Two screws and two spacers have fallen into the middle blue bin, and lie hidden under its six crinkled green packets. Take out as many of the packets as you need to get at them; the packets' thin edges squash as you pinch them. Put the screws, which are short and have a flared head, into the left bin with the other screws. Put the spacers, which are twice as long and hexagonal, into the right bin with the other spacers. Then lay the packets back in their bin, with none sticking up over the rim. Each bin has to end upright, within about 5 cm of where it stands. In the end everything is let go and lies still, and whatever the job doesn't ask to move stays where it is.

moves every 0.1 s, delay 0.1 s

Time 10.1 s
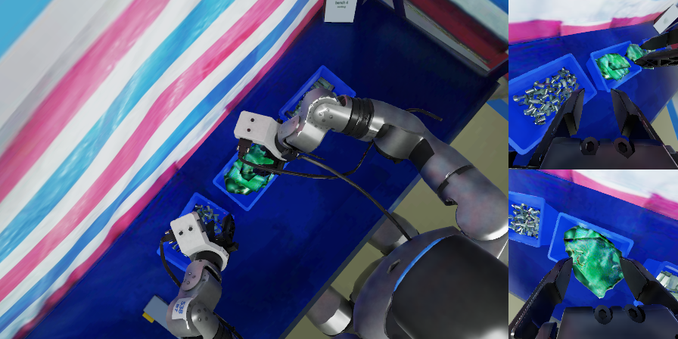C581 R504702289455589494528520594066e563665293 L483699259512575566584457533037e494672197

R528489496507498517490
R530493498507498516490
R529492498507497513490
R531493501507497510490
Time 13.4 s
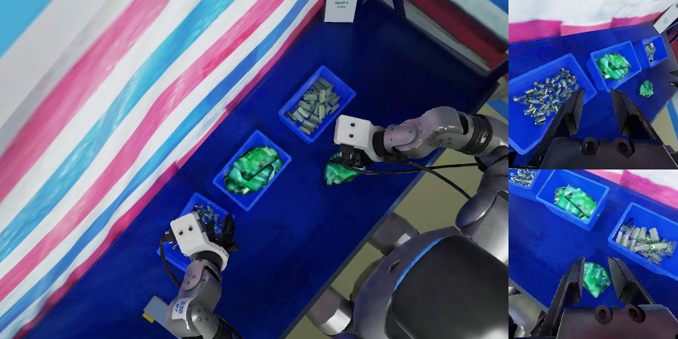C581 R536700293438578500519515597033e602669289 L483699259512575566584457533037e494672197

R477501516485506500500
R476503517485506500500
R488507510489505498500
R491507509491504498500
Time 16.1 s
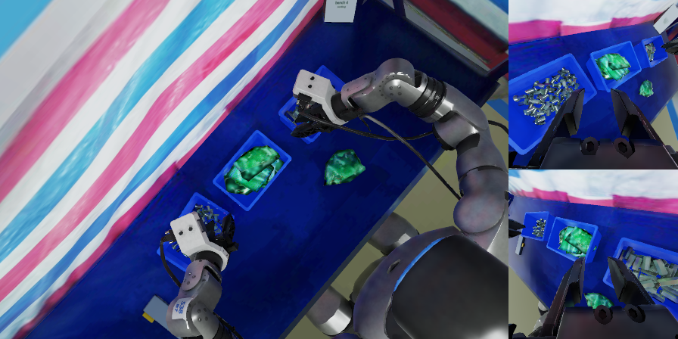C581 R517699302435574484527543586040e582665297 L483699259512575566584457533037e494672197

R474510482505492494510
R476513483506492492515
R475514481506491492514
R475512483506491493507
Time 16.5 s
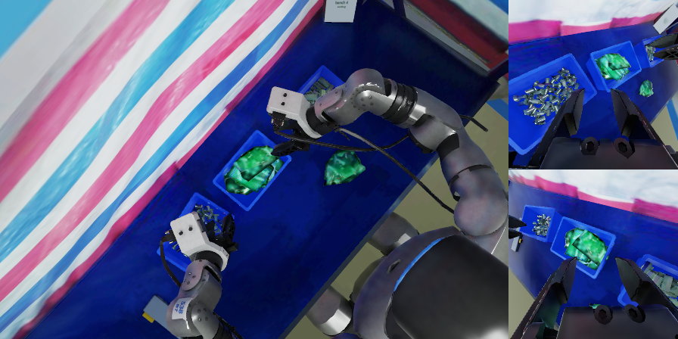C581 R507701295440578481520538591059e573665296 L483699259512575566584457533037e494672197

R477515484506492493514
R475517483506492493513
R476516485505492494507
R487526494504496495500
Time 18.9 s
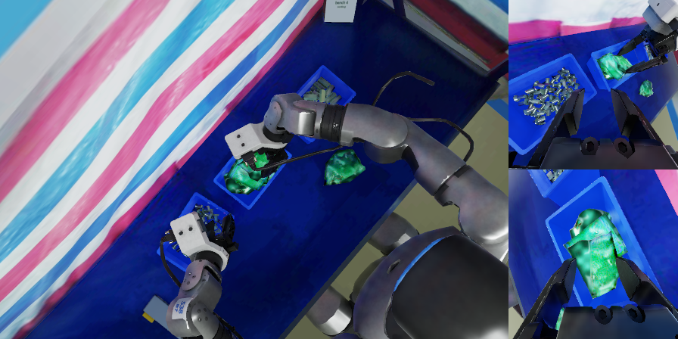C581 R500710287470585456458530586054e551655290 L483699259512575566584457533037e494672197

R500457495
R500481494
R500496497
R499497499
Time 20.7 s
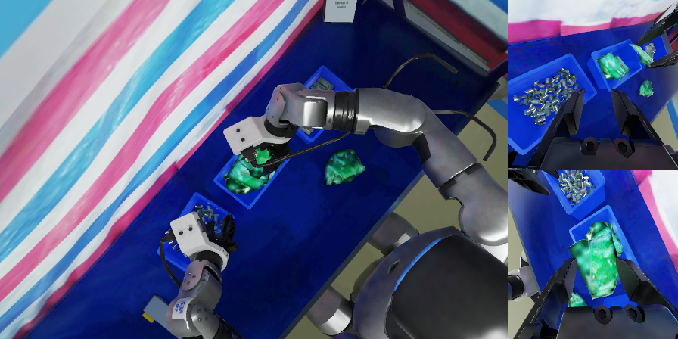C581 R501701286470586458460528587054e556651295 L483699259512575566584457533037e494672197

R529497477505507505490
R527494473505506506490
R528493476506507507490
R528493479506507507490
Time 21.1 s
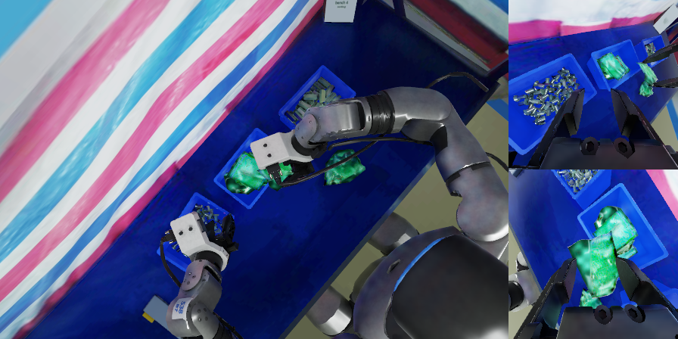C581 R512702279464587466467523592054e567657298 L483699259512575566584457533037e494672197

R528493480507507507490
R529495480508508507490e530511498
R528497479506507506490e529502501
R521512482506505501490
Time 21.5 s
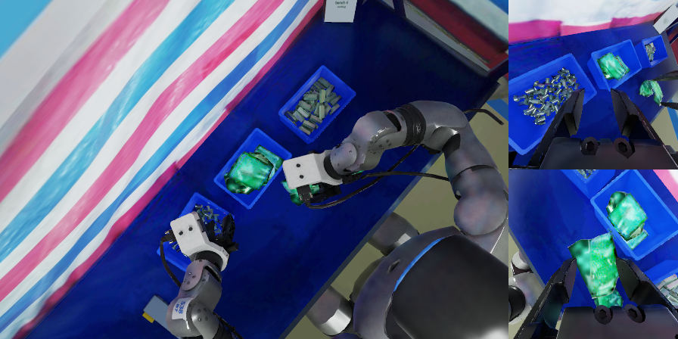C581 R523702274454586479476511596053e577666296 L483699259512575566584457533037e494672197

R515528481506502497490
R509526491506501496490
R505530497508501496490
R503535499508500494490
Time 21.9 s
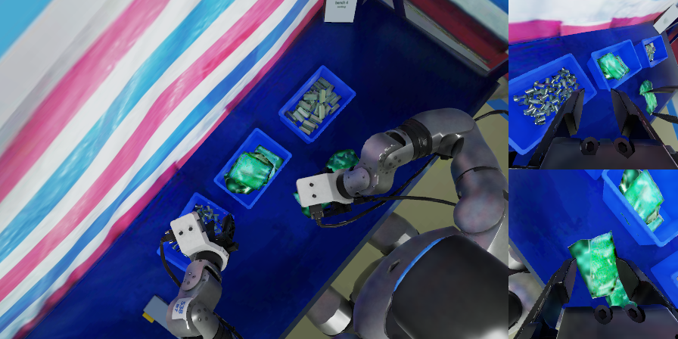C581 R528710268456589487479505598053e581670294 L483699259512575566584457533037e494672197

R503532499507500494490
R504527502505500496490
R504525500503500497490
R502518499502500499514
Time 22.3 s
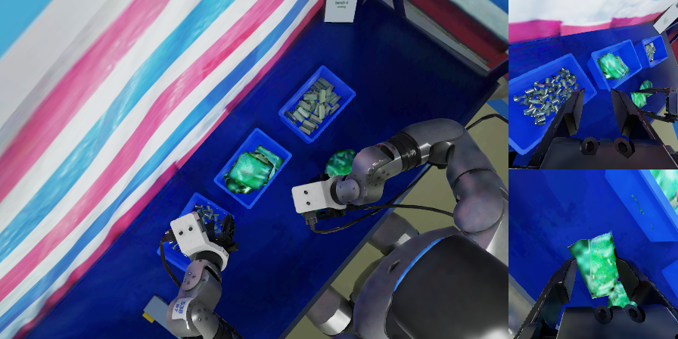C581 R528720268460592492480500598053e580673292 L483699259512575566584457533037e494672197

R501509499501499499514
R502504499500499500512
R502503498
R501502499
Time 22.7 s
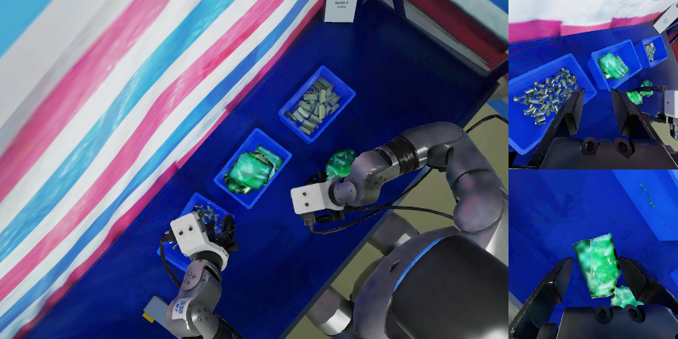C581 R528722268460592493480499598066e580674291 L483699259512575566584457533037e494672197

R502502498
R503502497
R502489500499501501494
R501476501497503502494
R500461505492507506477
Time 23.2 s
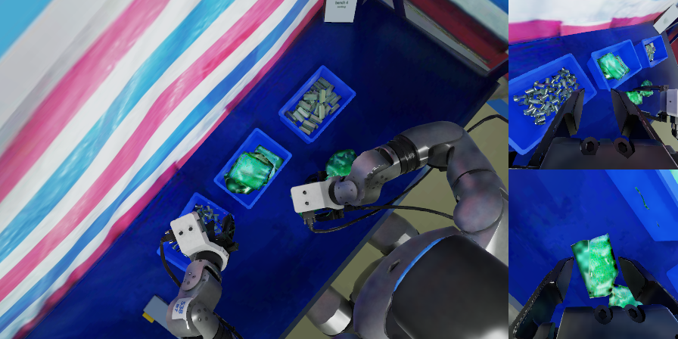C581 R528719269459591493482499598061e581673292 L483699259512575566584457533037e494672197

R498453509489510510480
R495456517487514511480
R493462521485515511489
R490476529484515508500
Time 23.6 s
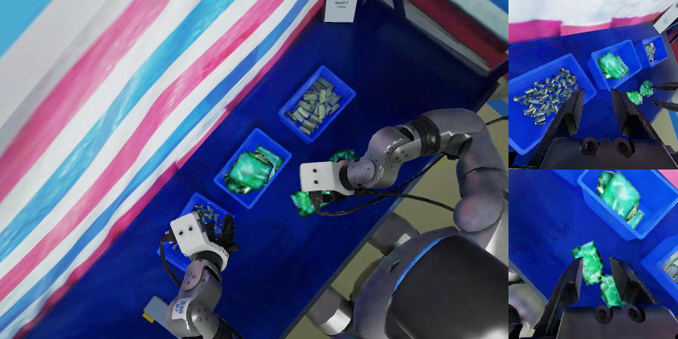C581 R527705275449585490494508600035e586668295 L483699259512575566584457533037e494672197

R489486535485515506500
R491494531489512503500
R492497534491512502500
R492498533491512502500
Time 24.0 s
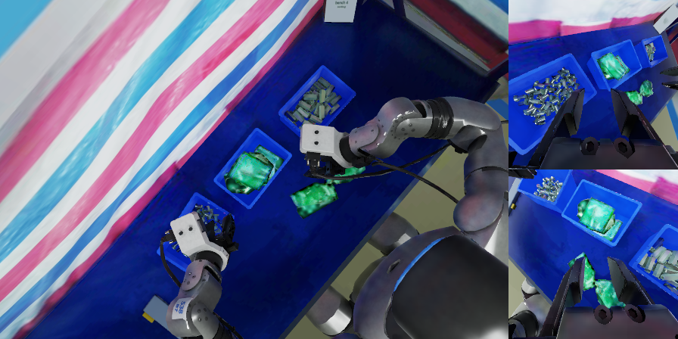C581 R523700285441580485509525596032e589665296 L483699259512575566584457533037e494672197

R492498534491512502500
R496498523495508501500
R497498520496506501504
R497498517496505501500
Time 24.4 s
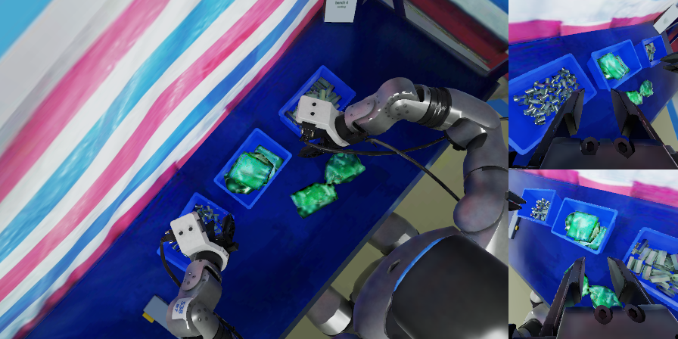C581 R521700294438577483519535591033e588664297 L483699259512575566584457533037e494672197

R497499519496506501500
R498499516497506501500
R498499513497505501500
R497498512498504501500
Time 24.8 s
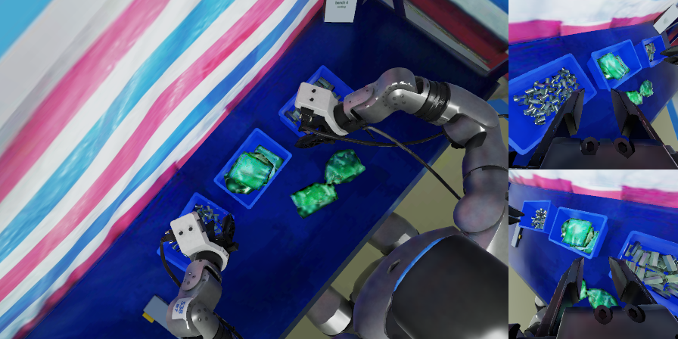C581 R520700299437576484524539589035e588663298 L483699259512575566584457533037e494672197

R497498511498503501500
R498498510498503501500e495503499
R498499509498503501500e495504499
R499499507
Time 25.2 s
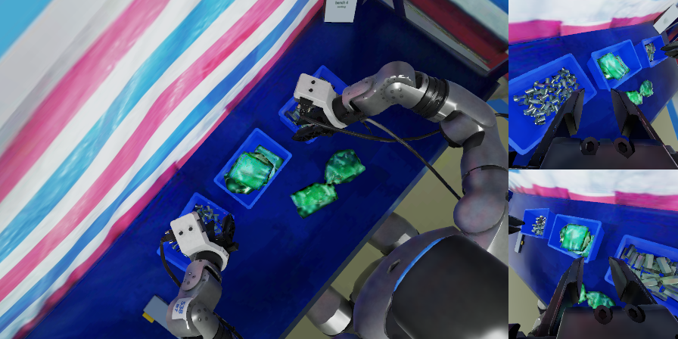C581 R518699302434574484527543586035e586663298 L483699259512575566584457533037e494672197

R501500505
R500499502
hold
hold
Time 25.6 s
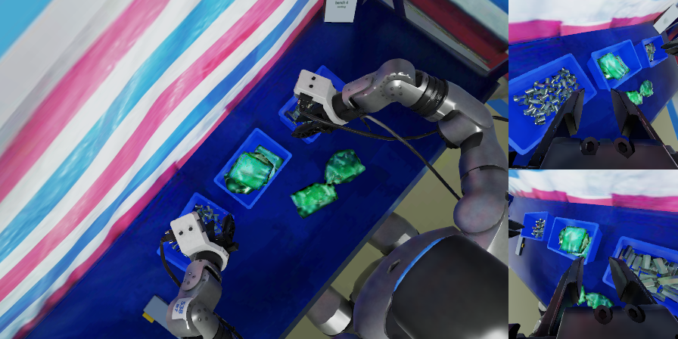C581 R519699303435574485528543586035e586661298 L483699259512575566584457533037e494672197

Re504486505
Re506472509
Re506464510
R500504494497500500500
R501506494496500499500
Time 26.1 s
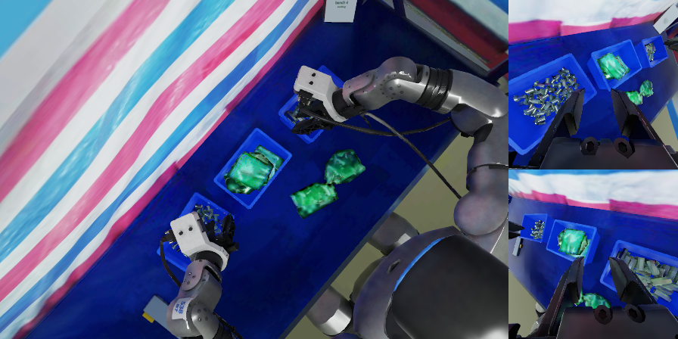C581 R518698305434574486528541587035e587655300 L483699259512575566584457533037e494672197

R501504496
hold
hold
hold
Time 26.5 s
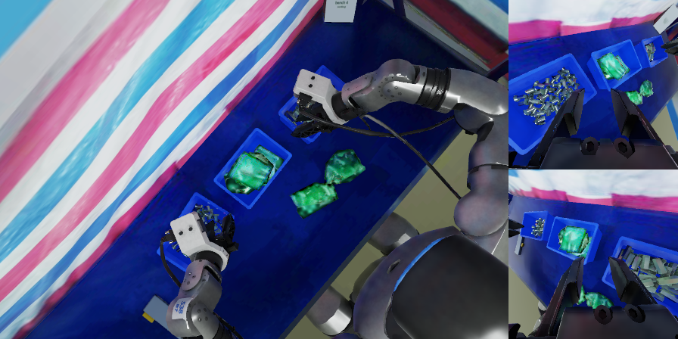C581 R519699303435575484528542586035e587654301 L483699259512575566584457533037e494672197

R489503491502499498514
R478507482504498496514
R473509478506497494507
R473510478506497493514
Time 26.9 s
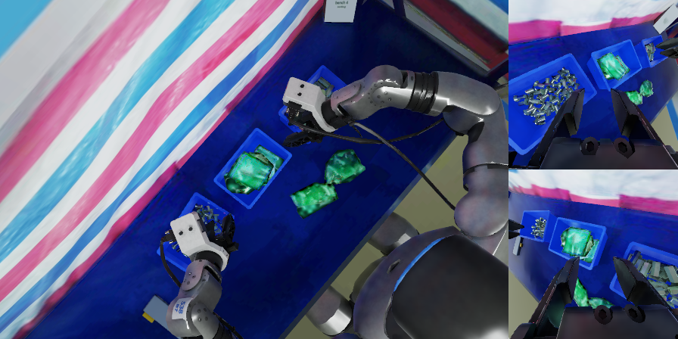C581 R512700297438577485526539588049e580656300 L483699259512575566584457533037e494672197

R474512480507498492513e463517491
R475512480506498492507e463518488
R475513483507498493512
R474514488509499493512
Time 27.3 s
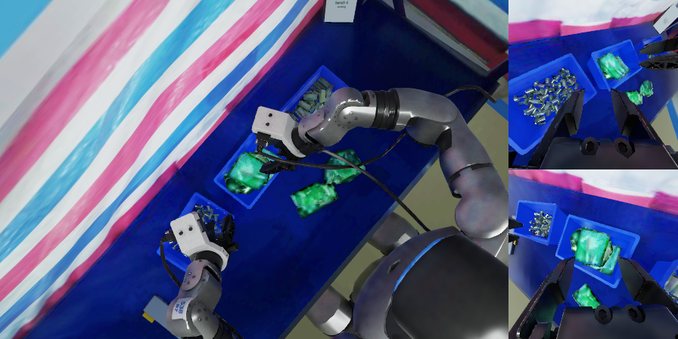C581 R502704288445582486525532591067e568661297 L483699259512575566584457533037e494672197

R477515488508499494507
R488527495506500495500
R496536502504501498500e492515487
R499527503e498513491
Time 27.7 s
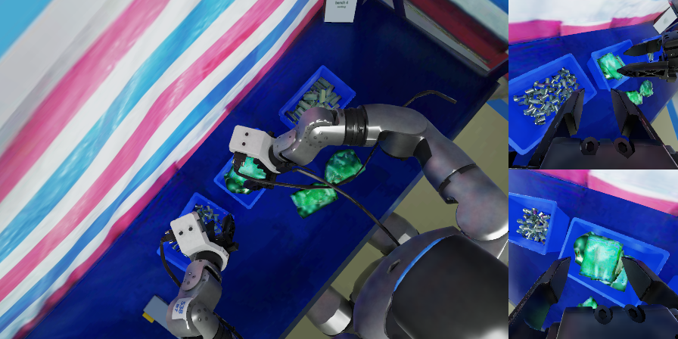C581 R496710283450586489525526593073e559663293 L483699259512575566584457533037e494672197

R501520503
R500515502
R500513500
R500508499
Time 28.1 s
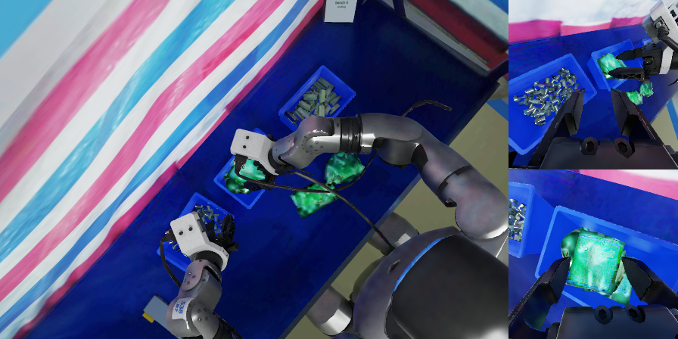C581 R495718285448585492526525593073e559666290 L483699259512575566584457533037e494672197

R502505497
R503504496
R503504495
R502504496500498499460
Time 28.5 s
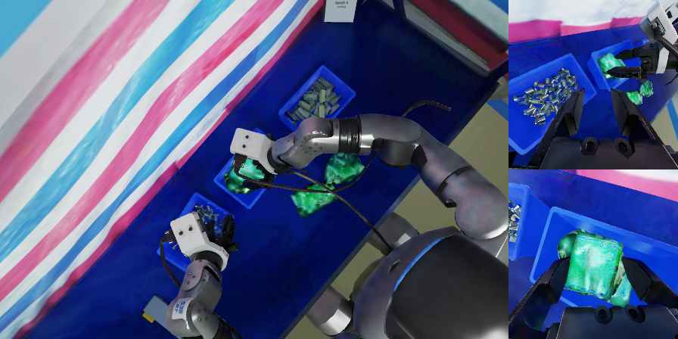C581 R495718285448585492526525593073e559667290 L483699259512575566584457533037e494672197

R502503496500498499460
R502503496500498499460
R502502496500498499460
R501496497500498499460
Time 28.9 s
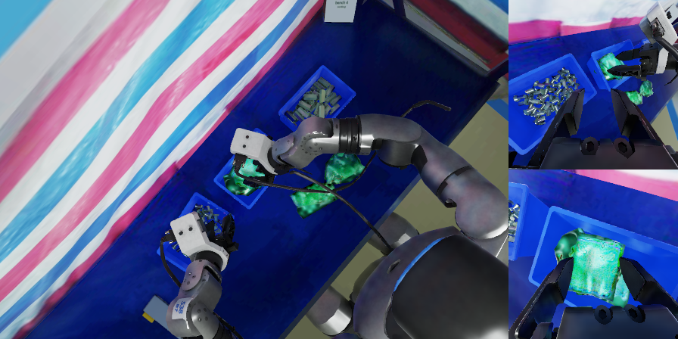C581 R495718285448585492527524593063e559667290 L483699259512575566584457533037e494672197

R501490497500498499460
R500477497
R498465497
R497456498
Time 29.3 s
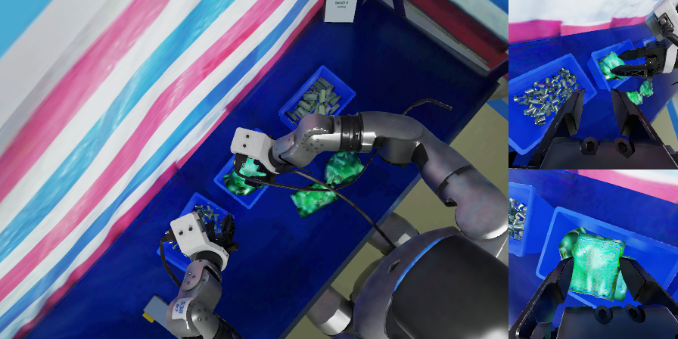C581 R496714285450586492526524594062e559665291 L483699259512575566584457533037e494672197

R498453496
R499468496e496495500
R500484496e497501498
R499495498
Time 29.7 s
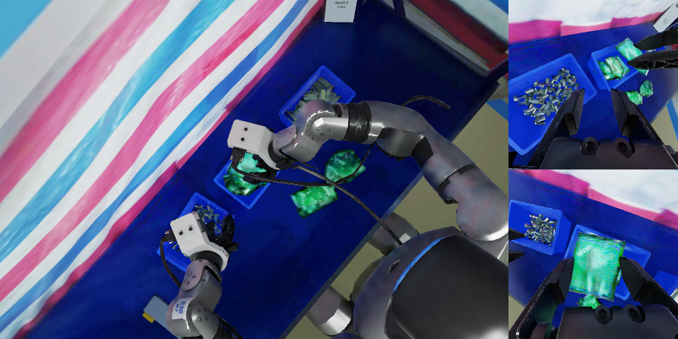C581 R496702284450586491525525593062e558661293 L483699259512575566584457533037e494672197

R499497501
hold
hold
hold
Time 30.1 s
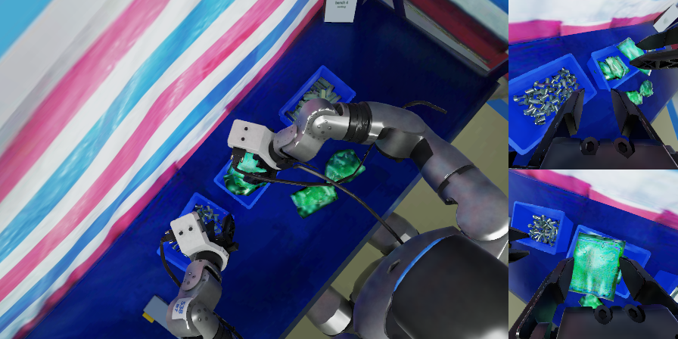C581 R496701284450586491525525593062e559662293 L483699259512575566584457533037e494672197

R513499505503500502490
R527499509504500503490
R536498510504499504490
R535495508503498505490
R536495508503498506490e540513501
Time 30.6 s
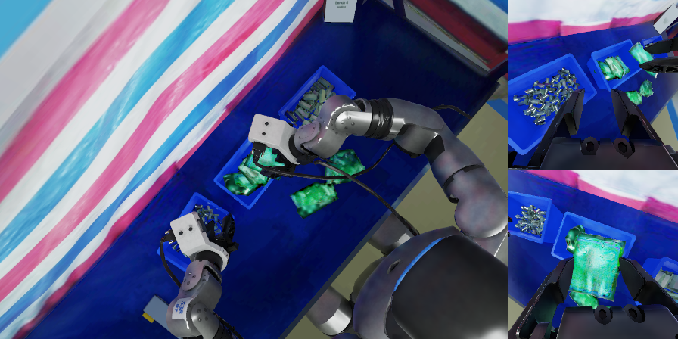C581 R508702289448585496526520594062e570666295 L483699259512575566584457533037e494672197

R536495508503498506490e541512498
R535494510504499506490
R536493516506500506490
R536495512505499506490
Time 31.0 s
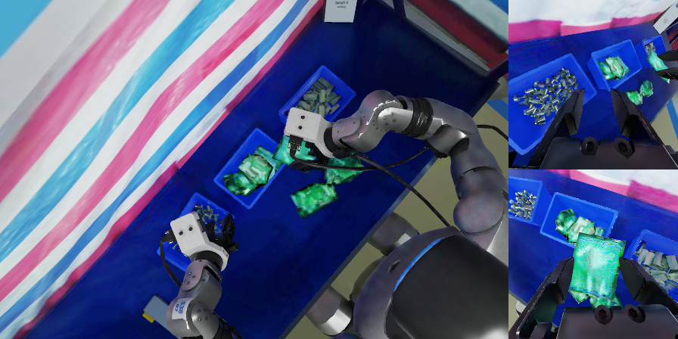C581 R522702293443582498525520595062e586668295 L483699259512575566584457533037e494672197

R536496513505499506490
R535495513505499506490
R535495515506500506490
R535494515506500506490
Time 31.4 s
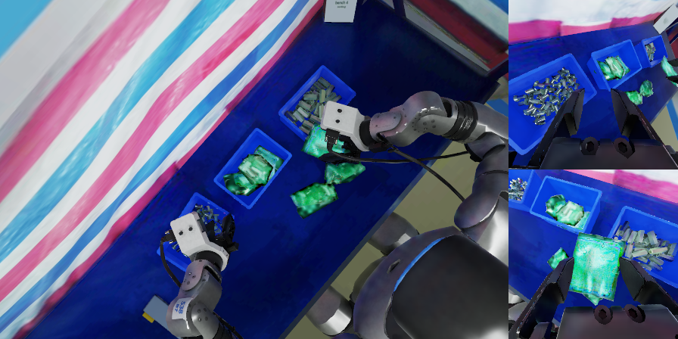C581 R534702296440580500524518595062e601666291 L483699259512575566584457533037e494672197

R534494516506500506490
R534493517507499507490
R534493518507499507490
R535493519508499506490
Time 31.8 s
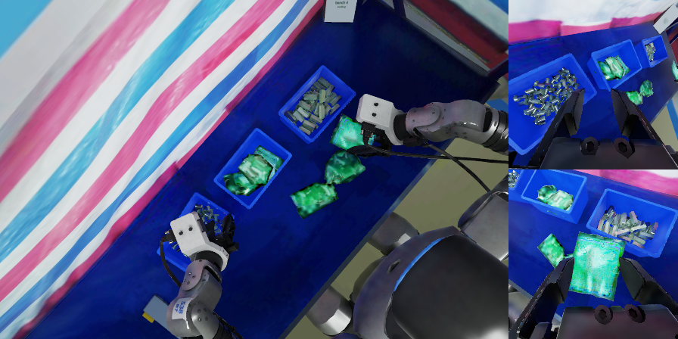C581 R549703300436577504525516596062e615660283 L483699259512575566584457533037e494672197

R535494519508499506490
R532508517508499501490
R528521513508499497490
R520522508506499496490
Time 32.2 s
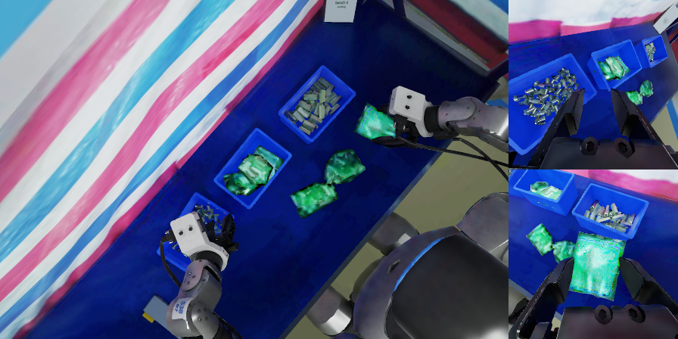C581 R560703306432573510524509597062e623656275 L483699259512575566584457533037e494672197

R516532501504500492490
R510539498504500490490
R508538496503500490490
R508535495502499491490
